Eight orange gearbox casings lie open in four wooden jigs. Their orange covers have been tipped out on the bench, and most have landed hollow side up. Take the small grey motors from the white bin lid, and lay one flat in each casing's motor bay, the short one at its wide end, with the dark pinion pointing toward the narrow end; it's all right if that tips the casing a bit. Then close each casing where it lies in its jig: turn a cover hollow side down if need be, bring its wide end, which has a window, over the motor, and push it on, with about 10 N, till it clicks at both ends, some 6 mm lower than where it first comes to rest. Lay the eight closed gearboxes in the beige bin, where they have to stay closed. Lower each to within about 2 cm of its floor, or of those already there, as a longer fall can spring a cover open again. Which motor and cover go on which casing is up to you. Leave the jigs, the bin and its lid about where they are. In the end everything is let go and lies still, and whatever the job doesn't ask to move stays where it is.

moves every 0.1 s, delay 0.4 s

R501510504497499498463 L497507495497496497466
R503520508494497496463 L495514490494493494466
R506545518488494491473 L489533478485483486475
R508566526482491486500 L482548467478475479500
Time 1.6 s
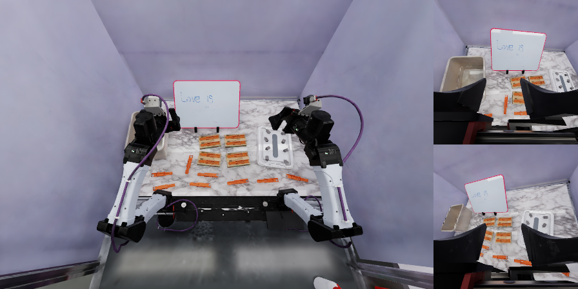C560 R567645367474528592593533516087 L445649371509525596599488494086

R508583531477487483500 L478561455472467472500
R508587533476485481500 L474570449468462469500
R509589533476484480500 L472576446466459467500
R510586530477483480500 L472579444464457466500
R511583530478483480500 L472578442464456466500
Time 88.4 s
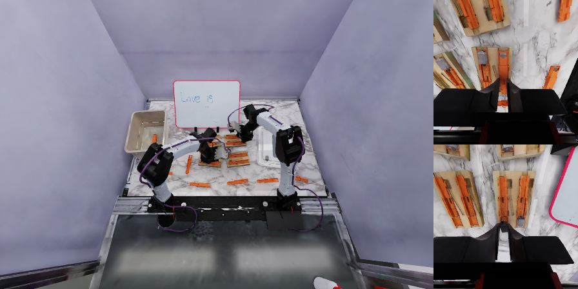C560 R538727388456589495491501600020 L490730353540591495488500401018

R500502499 L489516492495500505490
L489516492495500505490
L489516492495500505490
L489516492495500505490
L489516492495500505490
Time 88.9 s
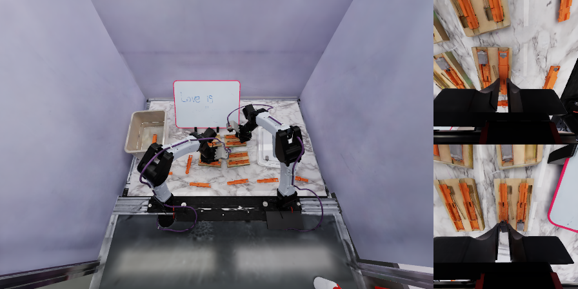C560 R535727387452588494491502600020 L490730353540591495488500401018

L489516492495500505490
R502503501500503499490 L492513493496500504490
R502506502499505499490 L494510495497500503490
R503508504499508499490 L497505498498500501490
R503509506500509499490 L500501501499500499490
R504506506500508499490 L502498502500500498490
R505504506501506499490 L504495504501500497490
R505500506501504499490 L504491504
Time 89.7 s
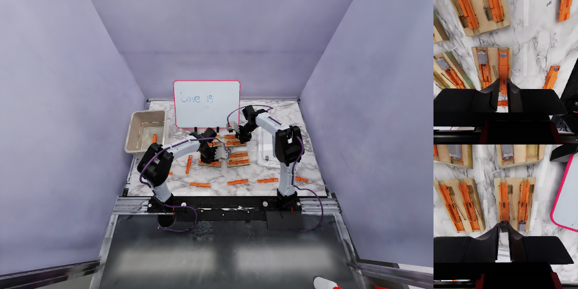C560 R535729387453588494493503600020 L490730353540591495488500401018

R506500504 L504487504
R508500504 L504476504
R510500504 L504465504
R511500504 L503455504
R511500503 L502451503
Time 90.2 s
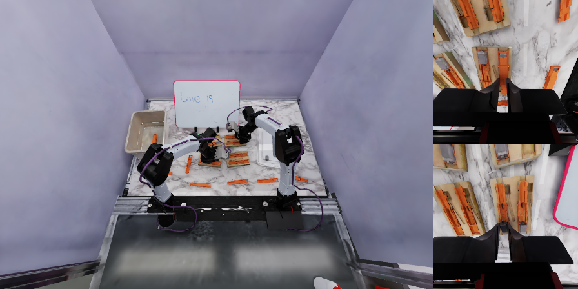C560 R535731387452588496499504600020 L490730353540591495488500401018

R511500503 L501457501
R510500503 L499466499
R510500503 L498478498
R509500503 L498484499
R509500502 L500486501
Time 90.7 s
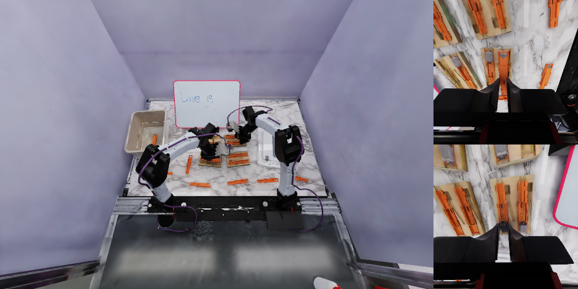C560 R535731387451587496500504600020 L491721354542591496488501401018

R507500502 L501486503
R505499501 L502486504502500497490
R505499501 L503486505502500497490
R505499501 L503487504502500497490
R504499501 L502491503
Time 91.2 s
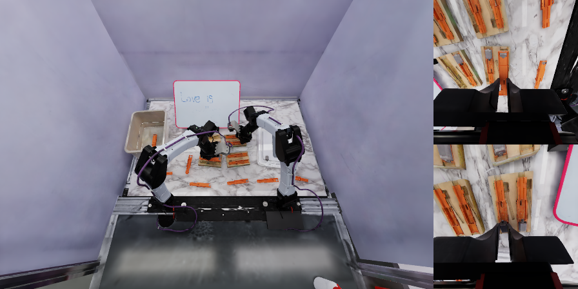C560 R536731388451587496501505600020 L490717353540591494488499401018

R503499501 L500497501
R502499501
R501499501 L499502501
R500497500 L499502501
R498496501 L499502501
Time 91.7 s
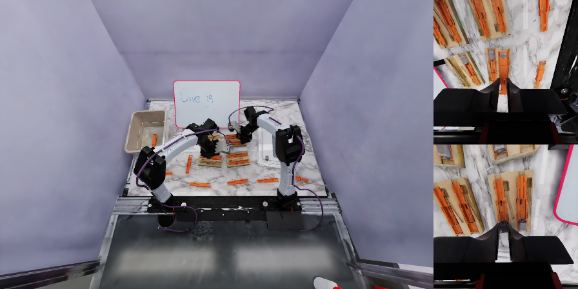C560 R537731388452587497501504600020 L491713354543590495488501401018

R498496501 L499502501
R498496501
R498496501
R498496501
R498496501
